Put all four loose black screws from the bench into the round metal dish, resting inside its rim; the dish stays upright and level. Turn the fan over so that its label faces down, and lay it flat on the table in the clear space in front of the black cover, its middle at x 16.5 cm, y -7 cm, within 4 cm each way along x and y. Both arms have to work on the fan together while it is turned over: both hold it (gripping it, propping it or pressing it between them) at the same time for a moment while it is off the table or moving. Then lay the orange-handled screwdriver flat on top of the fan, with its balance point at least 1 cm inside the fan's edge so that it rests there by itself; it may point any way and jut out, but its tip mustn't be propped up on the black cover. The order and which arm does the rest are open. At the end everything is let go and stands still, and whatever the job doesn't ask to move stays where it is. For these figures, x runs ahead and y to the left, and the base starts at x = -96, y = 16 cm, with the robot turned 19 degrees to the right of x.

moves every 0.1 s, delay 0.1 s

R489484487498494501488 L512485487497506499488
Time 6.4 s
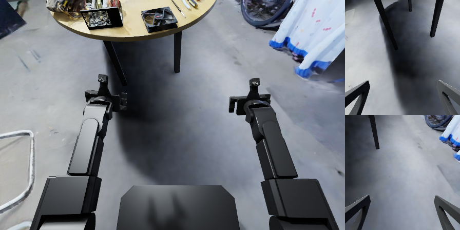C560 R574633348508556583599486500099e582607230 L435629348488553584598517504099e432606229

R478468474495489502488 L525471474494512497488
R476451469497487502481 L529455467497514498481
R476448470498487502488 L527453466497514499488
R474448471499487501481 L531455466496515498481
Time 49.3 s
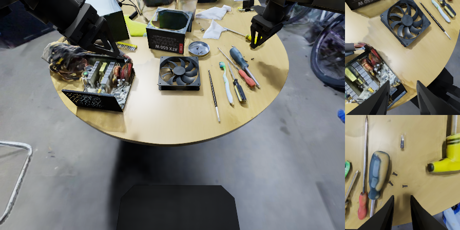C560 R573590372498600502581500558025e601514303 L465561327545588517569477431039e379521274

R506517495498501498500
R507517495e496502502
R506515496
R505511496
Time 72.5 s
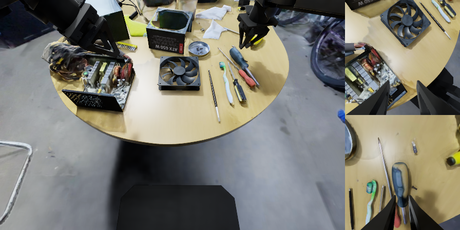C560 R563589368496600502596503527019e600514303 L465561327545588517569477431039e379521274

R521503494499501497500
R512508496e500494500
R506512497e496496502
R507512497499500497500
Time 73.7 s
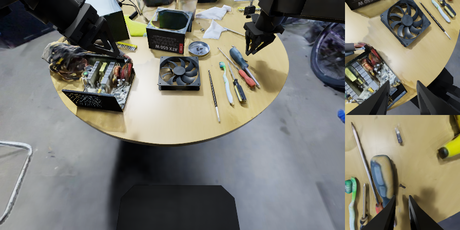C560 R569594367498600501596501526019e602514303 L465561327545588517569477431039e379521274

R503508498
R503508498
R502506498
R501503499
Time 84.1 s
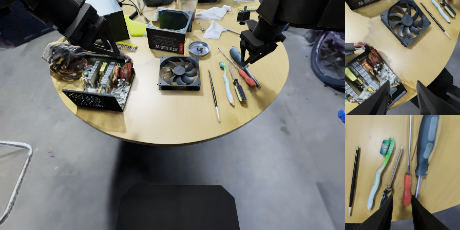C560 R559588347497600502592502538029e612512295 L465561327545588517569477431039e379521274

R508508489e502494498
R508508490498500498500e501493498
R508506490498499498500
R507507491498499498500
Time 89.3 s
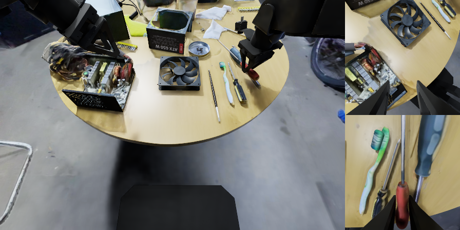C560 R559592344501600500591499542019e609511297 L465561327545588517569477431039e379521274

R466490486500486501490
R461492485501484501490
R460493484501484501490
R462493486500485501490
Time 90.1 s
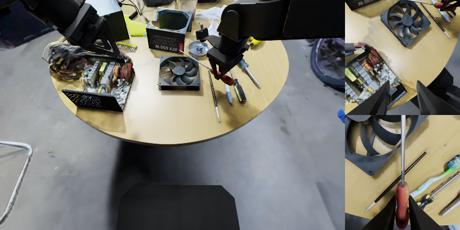C560 R532591335500600499569501572019e596510305 L465561327545588517569477431039e379521274

R468495513501493500490e469492513
R469497519501494500490e466493513
R469496522502495500490
R471497525502497500490
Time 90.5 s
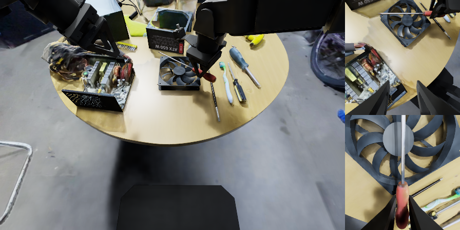C560 R519591340500600499561501579019e584510310 L465561327545588517569477431039e379521274

R472498524501496500490
R482498516
R485499513500500500490
R485500512499498500490e479496503
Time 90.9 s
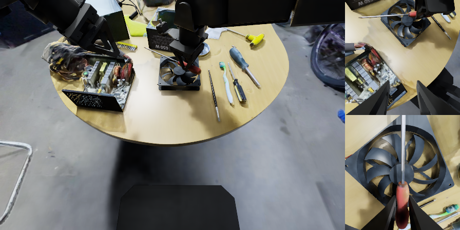C560 R511591347501600500557500582019e573510313 L465561327545588517569477432039e379521274

R482499513e475495504
R488498510501499499490
R495499510
R498502508
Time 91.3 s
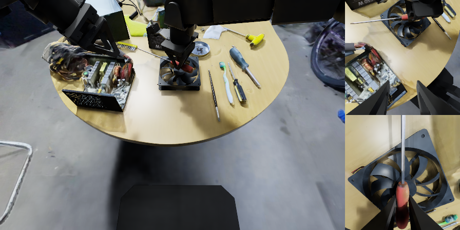C560 R505592349500600499554501584019e567510314 L465561327545588517569477431039e379521274

R497504505
R496506502500499500490
R497507502
R499505501
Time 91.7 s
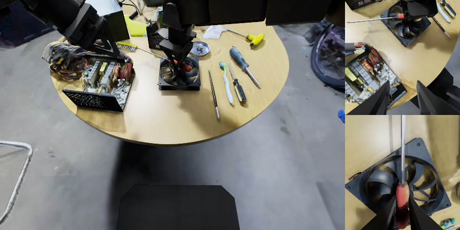C560 R503593351500600500554500584019e565511315 L465561327545588517569477431039e379521274

R500504501
R501505501e497498500
R500504500e497498500
R501501500
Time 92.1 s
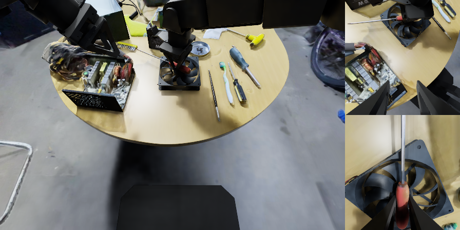C560 R503596351500600500554500584019e563512315 L465561327545588517569477431039e379521274

hold
hold
R500499500500500500521
R500498500500500500521
R500496500500500500519
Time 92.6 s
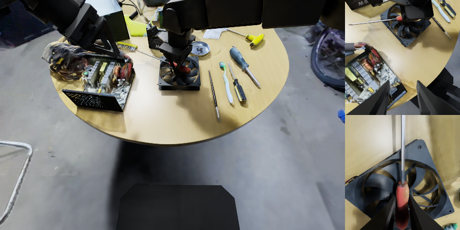C560 R504596351500600500554500584036e563512315 L465561327545588517569477431039e379521274

R500493500
R500479499
R502464500
R514454499508503502500
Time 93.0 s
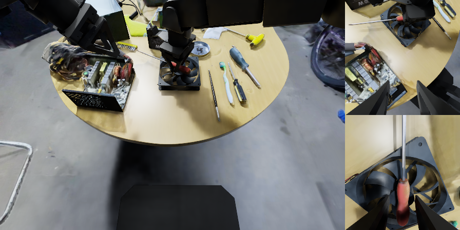C560 R504592350502600499553500584039e566508314 L465561327545588517569477431039e379521274

R528453496513507503500
R541456488515507503500
R540458484516507503500
R538458480515506502500
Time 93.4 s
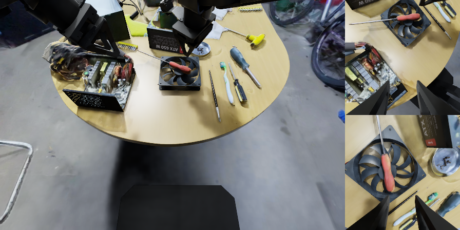C560 R515577351501598518565486575039e578498310 L465561327545588517569477431039e379521274

R538458481515506502500
R523473486509502502500
R508490490e516498492
R500499495
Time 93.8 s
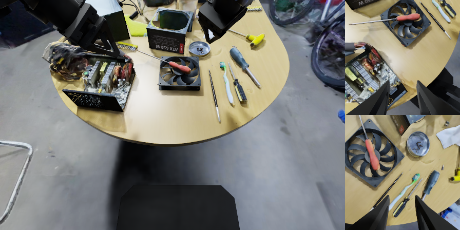C560 R527564347501594535571475566039e592489302 L465561327545588517569477431039e379521274

R499501495
R498497496
R499497497
R499497498
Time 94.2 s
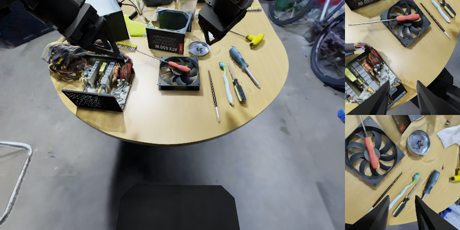C560 R527565346500594534570475567039e592490302 L465561327545588517569477431039e379521274

hold
hold
hold
hold
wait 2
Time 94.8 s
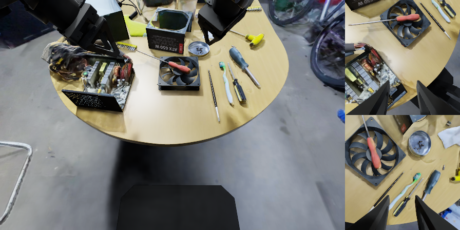C560 R527565346500594534570476567039e592490302 L465561327545588517569477431039e379521274

hold
hold
hold
hold
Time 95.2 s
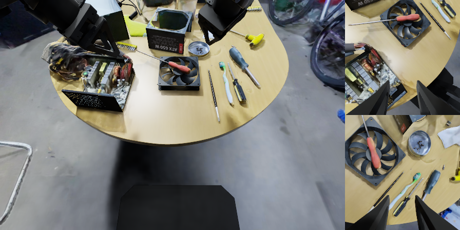C560 R527565346500594534570476567039e592490302 L465561327545588517569477431039e379521274

hold
hold
hold
hold
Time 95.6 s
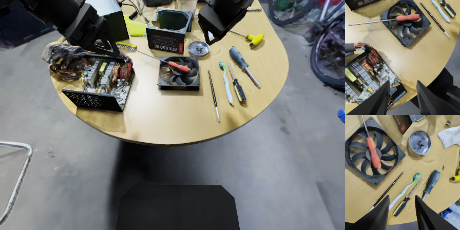C560 R527565346500594534570476567039e592490302 L465561327545588517569477431039e379521274

hold
hold
hold
hold
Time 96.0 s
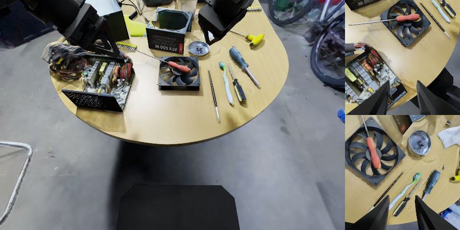C560 R527565346500594534570476567039e592490302 L465561327545588517569477431039e379521274

done
